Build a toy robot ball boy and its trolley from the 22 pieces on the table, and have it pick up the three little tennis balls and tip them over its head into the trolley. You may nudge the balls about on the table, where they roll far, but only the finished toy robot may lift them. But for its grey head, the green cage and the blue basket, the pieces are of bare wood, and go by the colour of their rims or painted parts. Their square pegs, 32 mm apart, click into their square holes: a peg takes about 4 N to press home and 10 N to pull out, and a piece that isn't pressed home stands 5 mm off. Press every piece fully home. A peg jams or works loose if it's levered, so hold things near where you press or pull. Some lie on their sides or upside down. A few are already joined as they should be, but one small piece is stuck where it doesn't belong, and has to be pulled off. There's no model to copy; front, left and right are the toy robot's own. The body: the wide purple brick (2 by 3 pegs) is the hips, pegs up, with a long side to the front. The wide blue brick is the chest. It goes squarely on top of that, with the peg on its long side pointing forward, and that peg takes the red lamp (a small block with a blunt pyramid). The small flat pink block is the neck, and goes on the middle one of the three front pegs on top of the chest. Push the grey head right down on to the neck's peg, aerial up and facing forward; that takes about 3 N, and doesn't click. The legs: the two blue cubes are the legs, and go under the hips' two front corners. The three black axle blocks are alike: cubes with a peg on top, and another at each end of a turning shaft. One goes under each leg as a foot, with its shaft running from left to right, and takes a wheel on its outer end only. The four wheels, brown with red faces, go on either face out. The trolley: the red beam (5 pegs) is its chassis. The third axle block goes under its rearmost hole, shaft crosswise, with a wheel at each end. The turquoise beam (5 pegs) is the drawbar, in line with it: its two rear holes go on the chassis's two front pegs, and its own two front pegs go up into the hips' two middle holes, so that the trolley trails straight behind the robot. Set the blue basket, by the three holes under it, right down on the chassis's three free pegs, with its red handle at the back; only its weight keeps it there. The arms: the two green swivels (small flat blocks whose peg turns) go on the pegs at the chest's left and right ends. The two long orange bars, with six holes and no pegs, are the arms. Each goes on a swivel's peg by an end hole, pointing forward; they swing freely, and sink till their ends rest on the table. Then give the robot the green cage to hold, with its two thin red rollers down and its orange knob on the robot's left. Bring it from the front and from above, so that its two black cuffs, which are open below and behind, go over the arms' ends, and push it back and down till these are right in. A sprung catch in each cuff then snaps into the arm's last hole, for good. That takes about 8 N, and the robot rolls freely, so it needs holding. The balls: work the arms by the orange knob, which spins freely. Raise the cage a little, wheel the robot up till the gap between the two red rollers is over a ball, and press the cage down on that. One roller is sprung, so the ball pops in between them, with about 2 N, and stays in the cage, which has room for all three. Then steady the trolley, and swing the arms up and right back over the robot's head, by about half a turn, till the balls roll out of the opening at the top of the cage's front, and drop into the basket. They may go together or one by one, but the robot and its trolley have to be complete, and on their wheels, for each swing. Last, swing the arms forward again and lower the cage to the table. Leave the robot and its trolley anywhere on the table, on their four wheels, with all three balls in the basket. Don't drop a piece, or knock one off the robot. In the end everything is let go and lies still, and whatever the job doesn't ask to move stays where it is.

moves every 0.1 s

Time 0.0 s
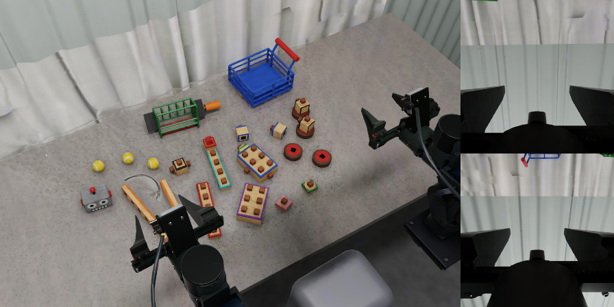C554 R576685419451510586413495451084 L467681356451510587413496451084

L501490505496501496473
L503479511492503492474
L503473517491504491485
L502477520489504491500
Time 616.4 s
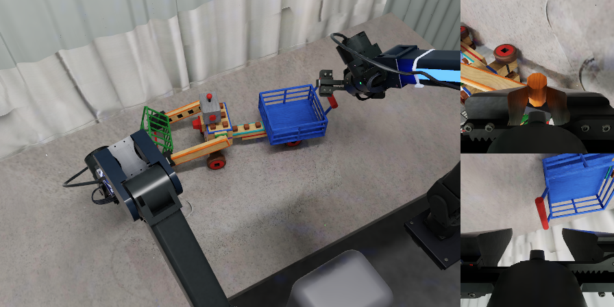C554 R563700445493580559401489503078 L460735408545566559424564487022

L502503496
L503503496
L503503497
L503503497
L503503496
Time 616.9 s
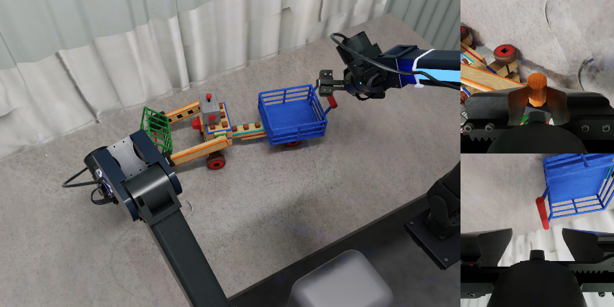C554 R563700445493580559401489503078 L460735408546566559424564487022

L503502497
L503501497
L503501498
L503501498
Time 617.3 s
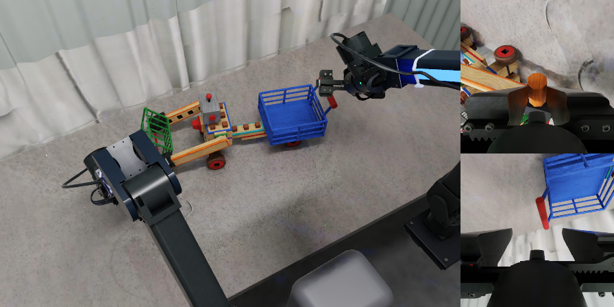C554 R563700445493580559401489503078 L460735408546566559425565487022

L502501499
L502501499
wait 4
L499503500
L498507501
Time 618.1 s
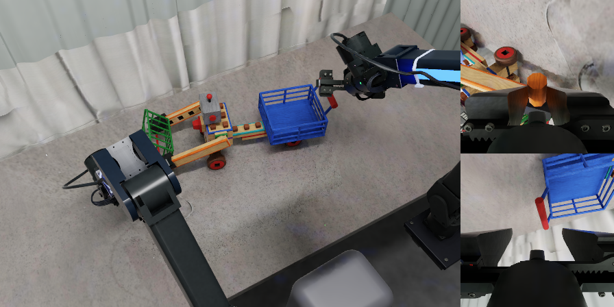C554 R563700445493580559401489503078 L460736408548566558426566486022

L496512501
L494515501
L493516500
L493515500
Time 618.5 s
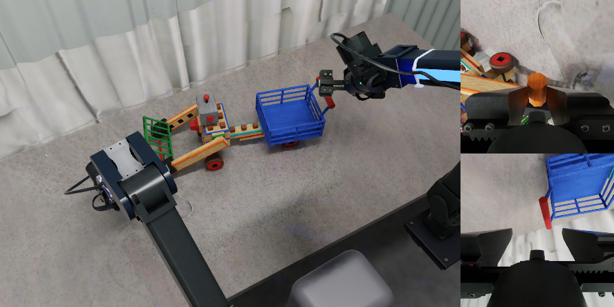C554 R563700445493580559401489503078 L460741407549565558427567487022

L493514501500499503490
L494513501500499503490
L494514500499498503490
L494514499498498503490
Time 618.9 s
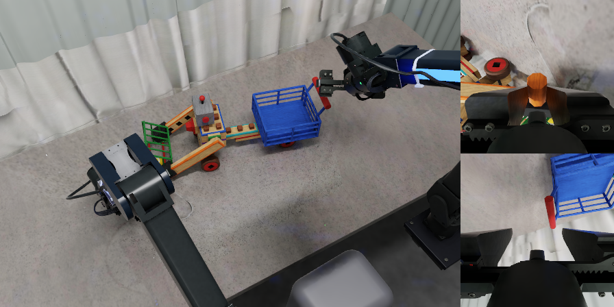C554 R563700445493580559401489503078 L460746407548565558426566487022

L493512499498498503490
L493508500
L495501501499499502490
L496496501
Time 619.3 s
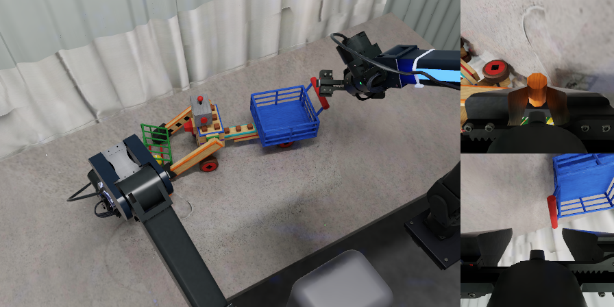C554 R563700445493580559401489503078 L460747407549565558426566487022

L498489501499499502490
L499483502
L500480503
L501480503
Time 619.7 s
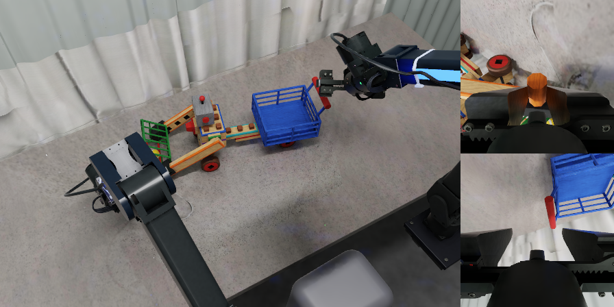C554 R563700445493580559401489503078 L459742407547566558426565486022

L499480503
L497481502
L488486500
L479489499
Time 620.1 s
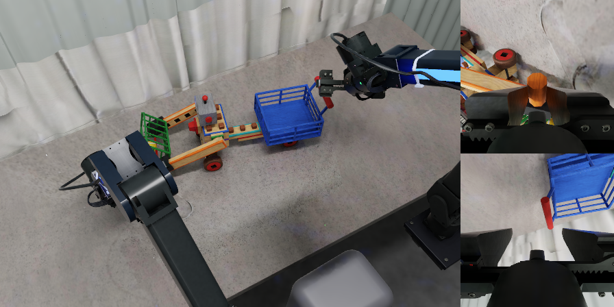C554 R563700445493580559401489503078 L458736407548566557426566486022

L475493498
L476498497
L479499498
L483499499
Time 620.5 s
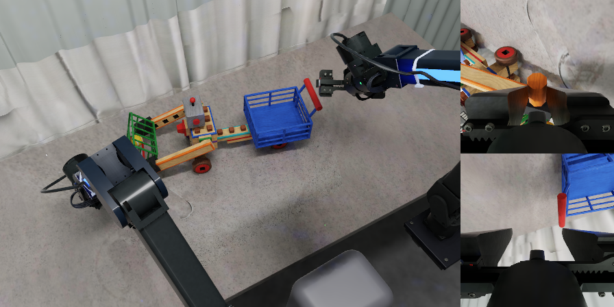C554 R563700445493580559401489503078 L450736405548566558426566486022

L491499501
L493498501
L491498501
L489498500
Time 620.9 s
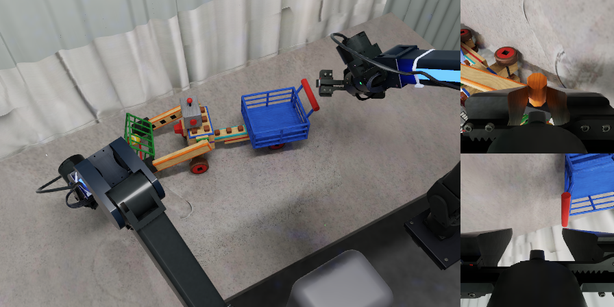C554 R563700445493580559401489503078 L448736405548566557426566486022

L488499500
L489498500
L491498501
L494498502
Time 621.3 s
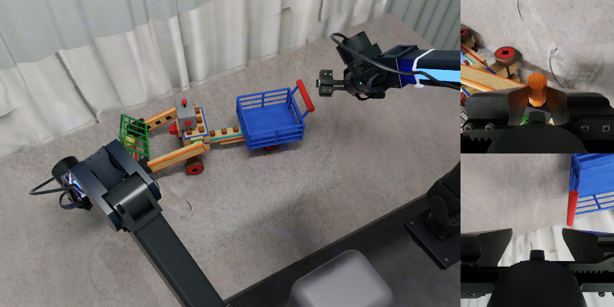C554 R563700445493580559401489503078 L445736404548566558426566486022

L496499502
L497499502
L497498502
L497498502
L497498502
L497498502
L497499502
L497499502
L498499502
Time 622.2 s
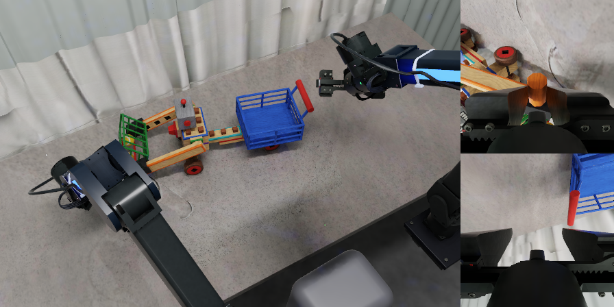C554 R563700445493580559401489503078 L445736404548566558426566486022

hold
hold
hold
hold
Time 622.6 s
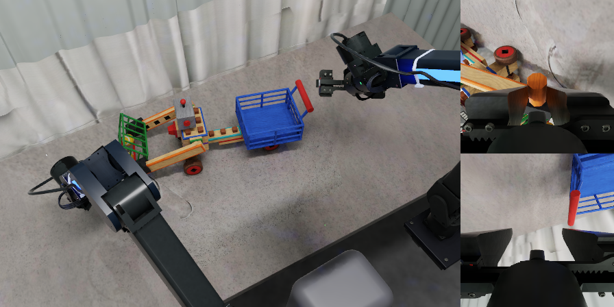C554 R563700445493580559401489503078 L444735404547566558426565486022

hold
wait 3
L499504500
L498508500501500500490
L498513499
